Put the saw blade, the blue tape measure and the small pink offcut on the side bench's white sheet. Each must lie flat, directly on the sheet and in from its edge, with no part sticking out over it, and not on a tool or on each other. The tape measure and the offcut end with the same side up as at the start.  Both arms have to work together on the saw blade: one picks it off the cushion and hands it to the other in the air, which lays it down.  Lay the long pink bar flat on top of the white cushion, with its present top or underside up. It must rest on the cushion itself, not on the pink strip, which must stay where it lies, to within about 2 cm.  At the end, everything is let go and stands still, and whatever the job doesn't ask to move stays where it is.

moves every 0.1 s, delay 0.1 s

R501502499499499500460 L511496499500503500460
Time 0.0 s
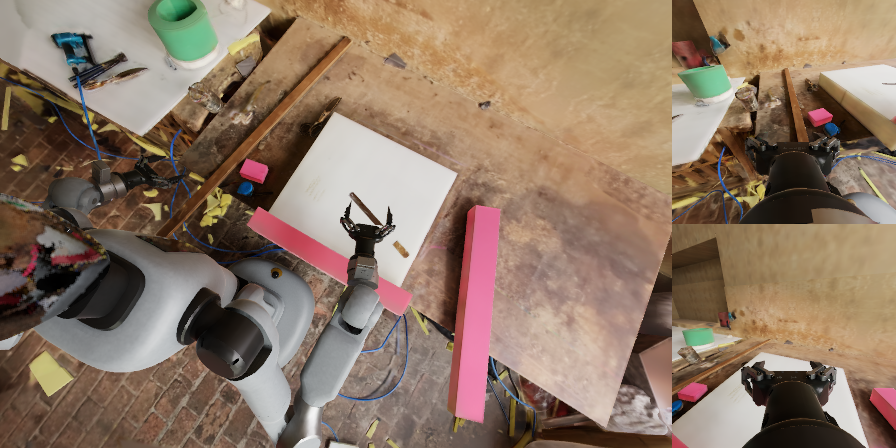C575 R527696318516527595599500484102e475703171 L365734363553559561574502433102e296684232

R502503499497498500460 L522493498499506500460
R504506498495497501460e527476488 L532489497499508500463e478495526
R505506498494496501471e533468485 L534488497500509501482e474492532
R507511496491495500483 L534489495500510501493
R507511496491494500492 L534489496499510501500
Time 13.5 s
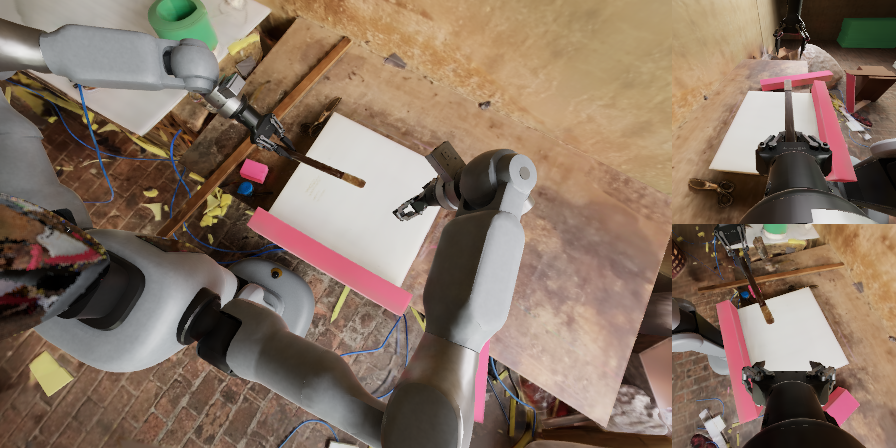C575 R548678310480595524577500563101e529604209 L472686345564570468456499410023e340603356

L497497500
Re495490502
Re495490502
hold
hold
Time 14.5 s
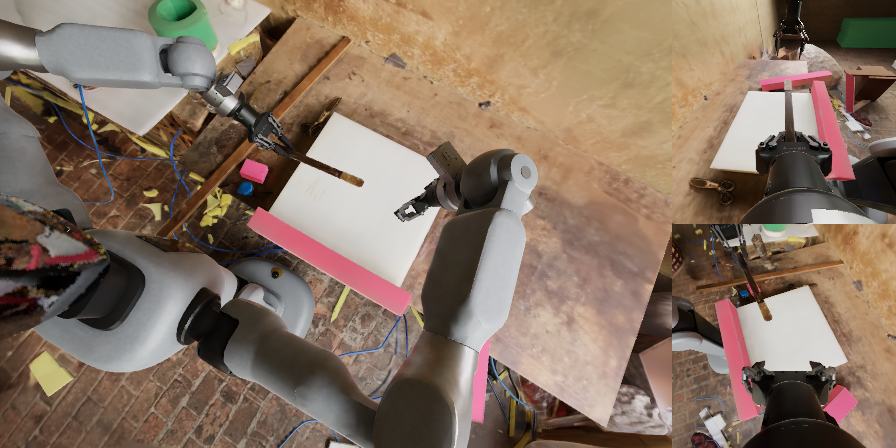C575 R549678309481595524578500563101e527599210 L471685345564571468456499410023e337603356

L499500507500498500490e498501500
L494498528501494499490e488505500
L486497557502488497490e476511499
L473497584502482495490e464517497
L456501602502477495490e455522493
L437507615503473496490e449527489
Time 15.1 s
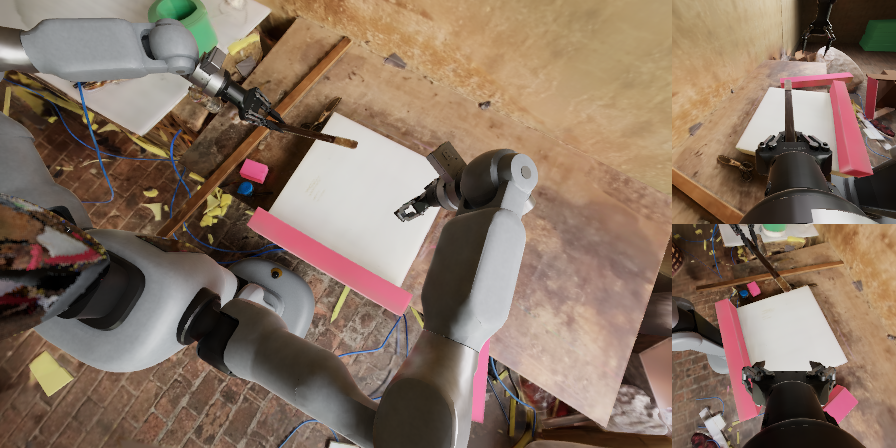C575 R549678309481595524578500563101e527599210 L460684376573567487479504402023e324610353

L415515621502470497490e446532484
L392525618501468497490e444537478
L370538609500466499490e444540471
L420527559499480500490e469524482
L413533547498480501490e472524479
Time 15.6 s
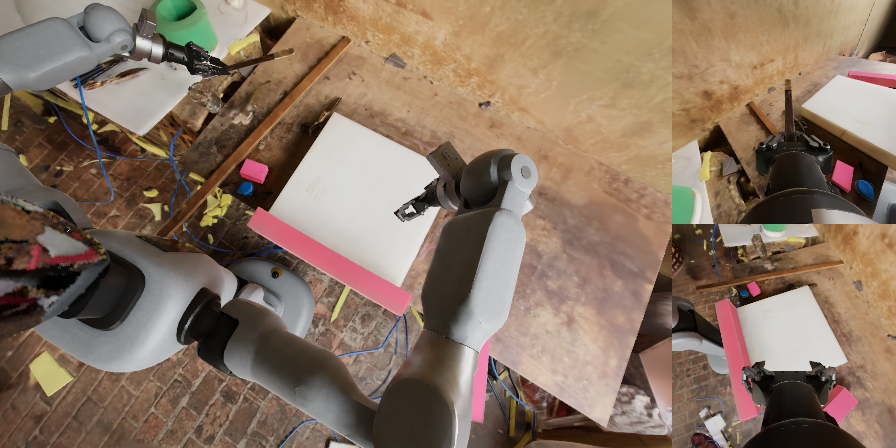C575 R549678309481595524578500563101e527599210 L414695427572565524527506404023e299625344

L376547549498474501490e462534467
L399542538497478501490e472526474
L406545519496481502490e478524474
L386553511496478502490e474531465
L406549507496482503490e481524473
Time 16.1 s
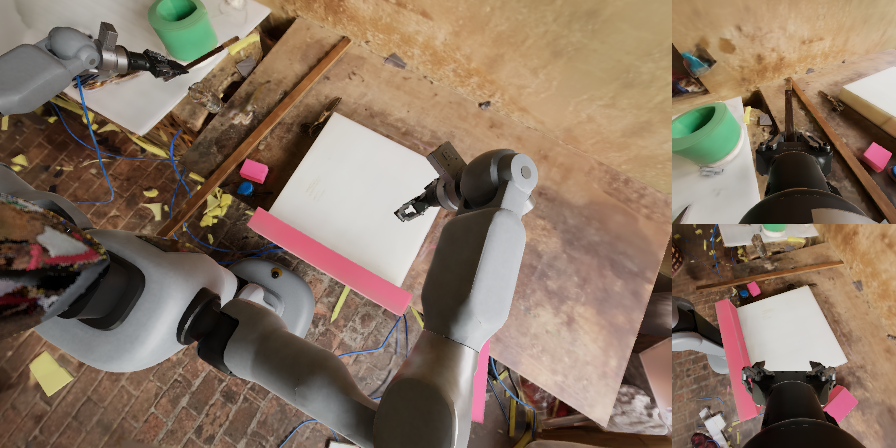C575 R549678309481595524578500563101e527599210 L364716443558568545559503420023e286638331

L421545495496485503490e486519476
L414546488496483502490e485523470
L395564476493480503490e484527464
L429547477495487502490e490520475
L463522489498493501490e496510487
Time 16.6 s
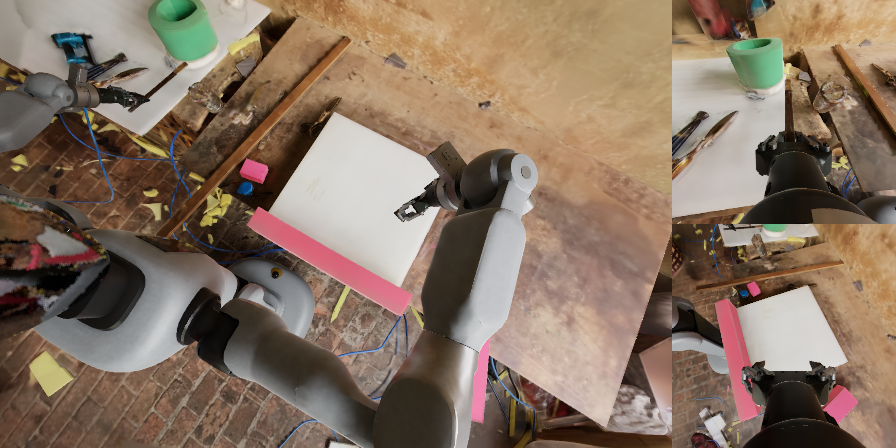C575 R549678309481595524578500563101e527599210 L317745437538576553581499442023e277651315

L486507497499497501490e499504495
L497499501
L500498502
hold
hold
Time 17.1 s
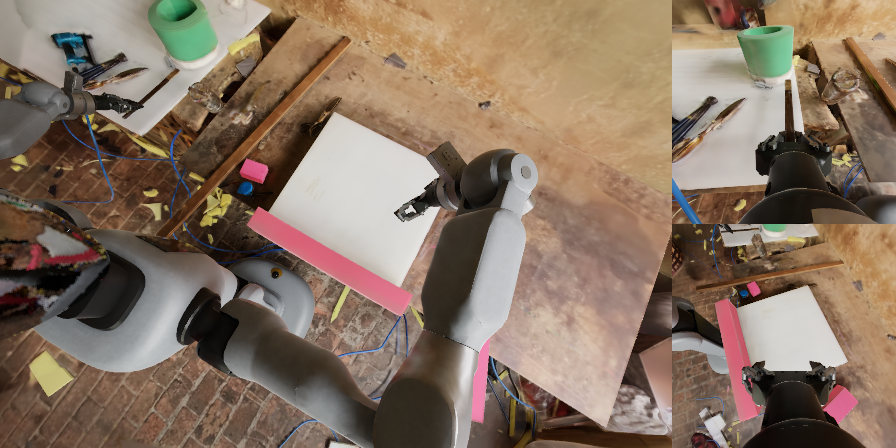C575 R549678309481595524578500563101e527599210 L311748435535577553584499445023e276653313

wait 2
L502509507
L504518512501499500490
L499514506
L497515503
L500515506
L498517504499500502490
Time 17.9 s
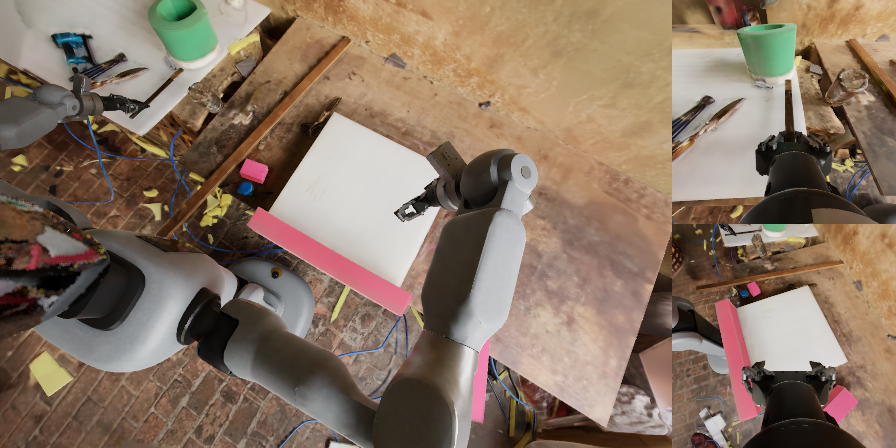C575 R549678309481595524578500563101e527599210 L314754440536575555584499446023e281645324

L495517501
L497512500
L498509500
L498508500
L499508499
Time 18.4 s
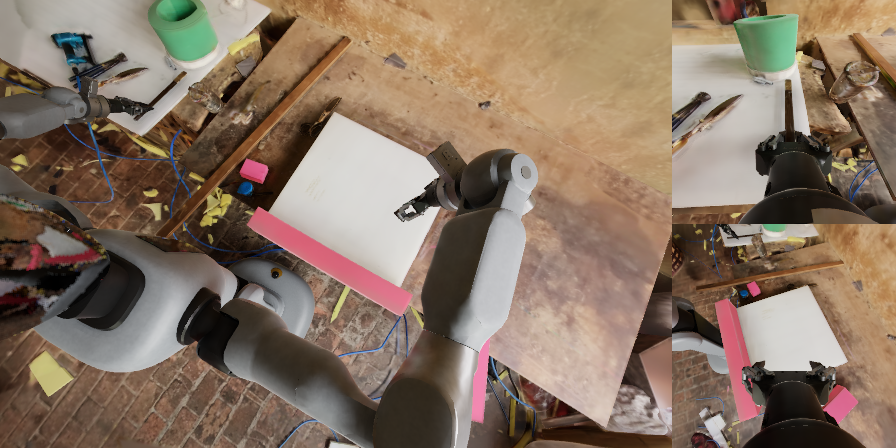C575 R549678309481595524578500563101e527599210 L313760441534576555585500447023e287639333

L500507500
L500506500
L500506500
L499506498
L499506497
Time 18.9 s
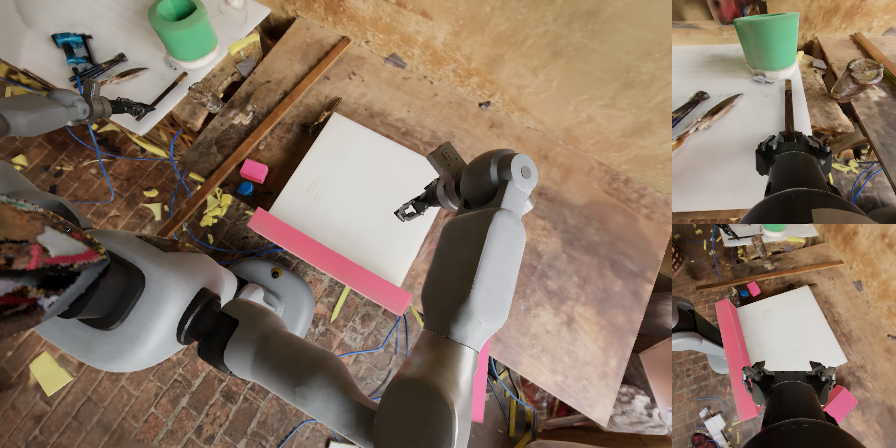C575 R549678309481595524578500563101e527599210 L313762442535576555585500447023e289639336

L498505496
L498505495
L498505495
L498505495
L498505495
L498505495
L498505495
L499504496499499500540
L499503497499499500540
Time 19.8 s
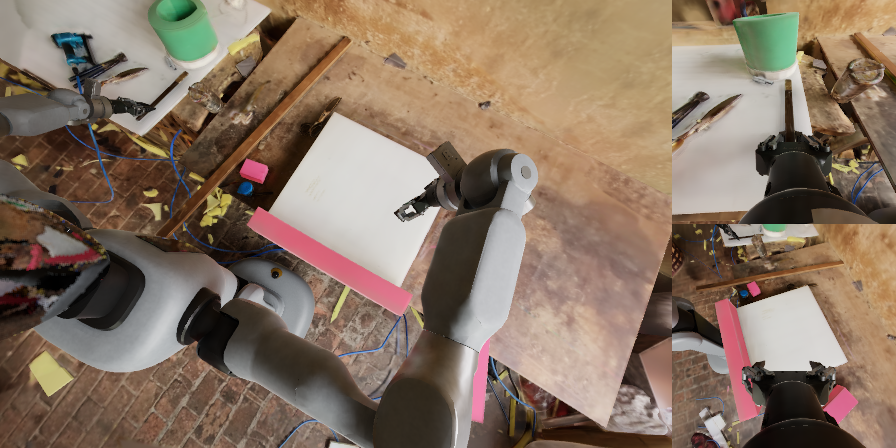C575 R549678309481595524578500563101e527599210 L313762443535575556585500447025e289639336

L500502496499500500540
L503501496499501500530
L502500498500501500517
L502498500500501499508
L500493499
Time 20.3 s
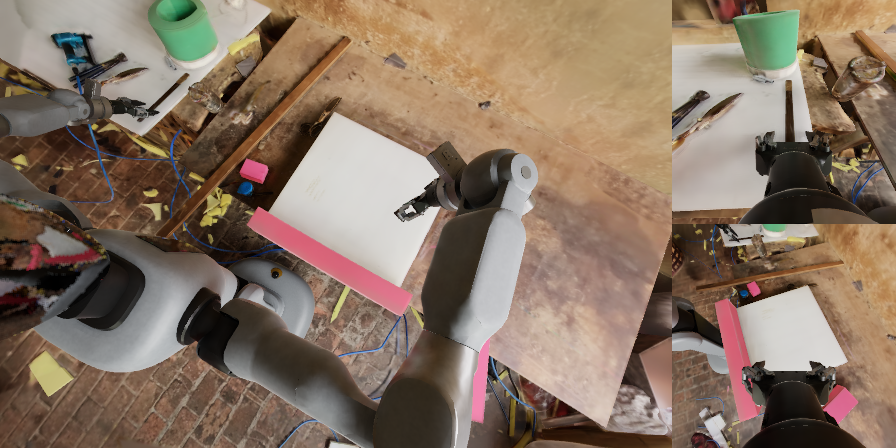C575 R549678309481595524578500563101e527599210 L313762442534576555585500447075e288640334

L497488498
L504476491501502499500
L512465485501504499500
L526457485502506497500
L535448488503508495500
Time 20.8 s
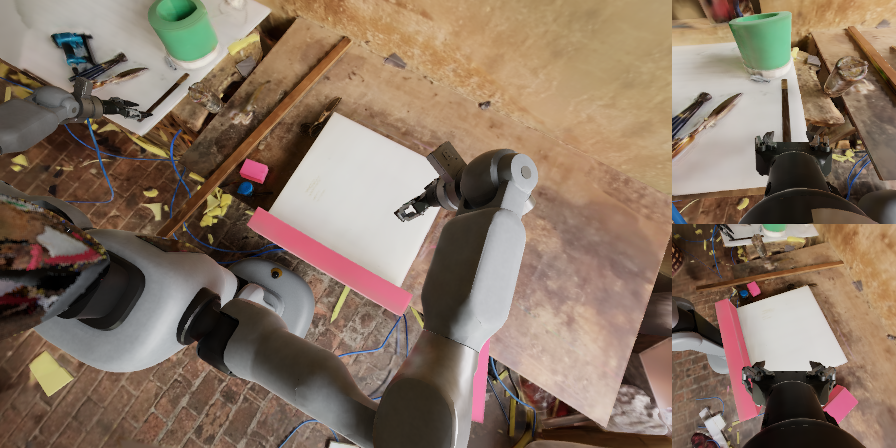C575 R549678309481595524578500563101e527599210 L312754434535578551582501443075e278650318

L529456492503507497500
L519472492502505499500
L511486495
L505493500e499496500
Le500495501
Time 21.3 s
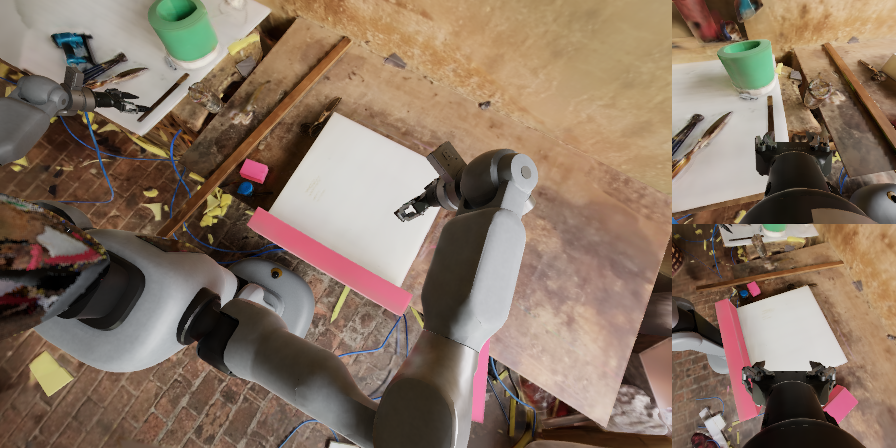C575 R549678309481595524578500563101e527599210 L322740430542576550577500436075e275658307

L500498502
L501497502
L501497502
L501497502
L501498501
hold
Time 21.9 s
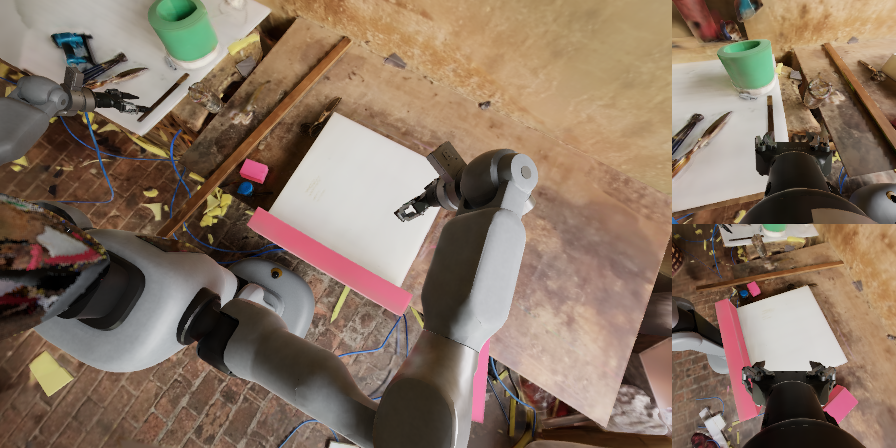C575 R549678309481595524578500563101e527599210 L322740430542576550576500436075e275657307

hold
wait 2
L504497502500502500500e501497504
L516490506503508503500e502490511
L535481511506517507500e505481522
L557475510508527509500e510475532
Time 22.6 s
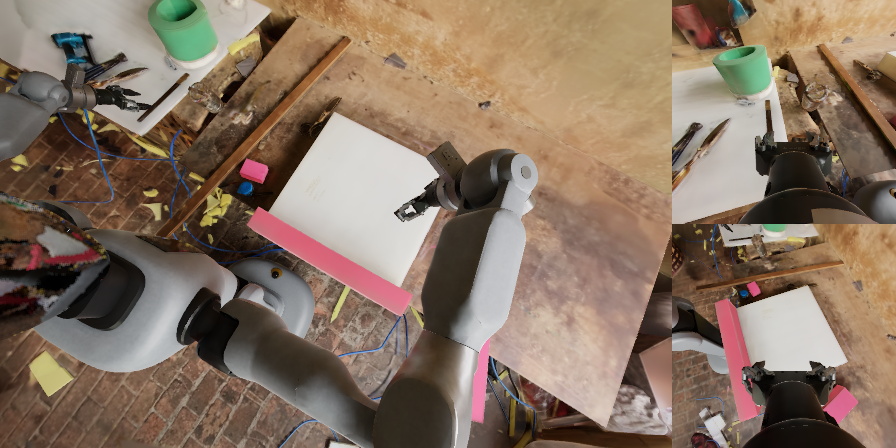C575 R549678309481595524578500563101e527599210 L326737432544575549571505429075e276654311

L576475504510535510500e516470540
L591483490509542512500e523468547
L603494471507549514500e533469553
L608504452505555515500e542472557
L601518433502558515500e551479557
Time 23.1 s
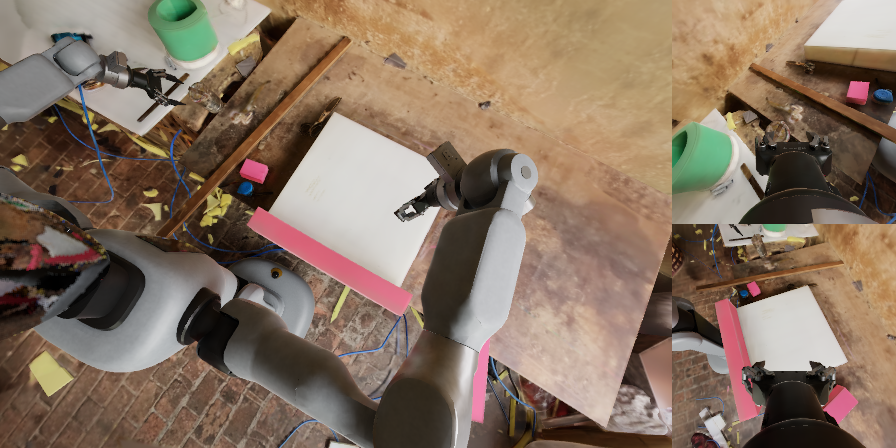C575 R549678309481595524578500563101e527599210 L375728424555581518489528405075e292639336

L589529419499560515500e558487554
L571535410498560516500e564494550
L553536410498559515500e565501542
L536535415497556513500e565508534
L524531425497551511500e561512527
